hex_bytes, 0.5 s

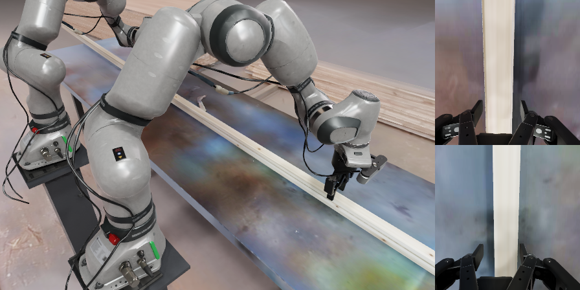R 381 709 718, 0 100 1, -75 1 -66, 62. L -313 714 1528, 0 100 -1, 76 0 64, 64. Camera 756, 0 59 81, 100 0 0

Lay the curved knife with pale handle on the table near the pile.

80788A4927F87FB80C2BE66D86C5277FD8168232B4
